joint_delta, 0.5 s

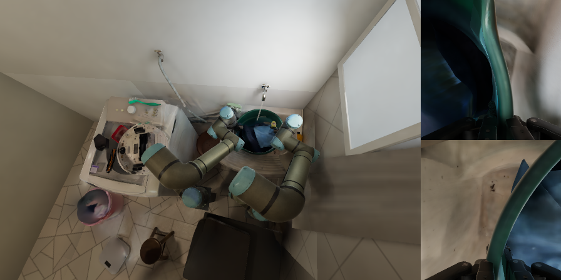R joints 61 -86 119 -135 -89 -30, 511 -331 324, 19 -6 -98, -3 100 -7, 13. L joints 56 -79 113 -134 -97 -35, 511 -14 306, 7 -19 -98, 0 98 -19, 7. Camera 51 -45 1375, 32 19 -93, 15 -98 -15

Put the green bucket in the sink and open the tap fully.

R500500500500500500527 L500500500501500500530
